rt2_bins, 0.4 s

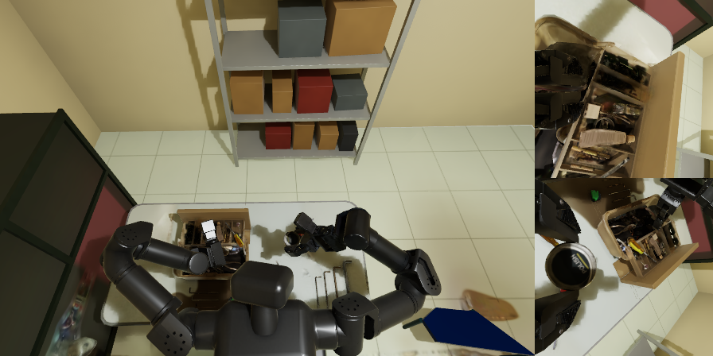R 357 -95 274, 32 56 -77, 87 -50 0, 68. L 374 281 153, 43 39 -82, 39 -89 -22, 9. Camera -112 -24 1392, 57 2 -82, 0 -100 -2

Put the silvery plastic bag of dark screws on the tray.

0 128 128 128 128 128 128 79 138 117 187 128 128 123 255
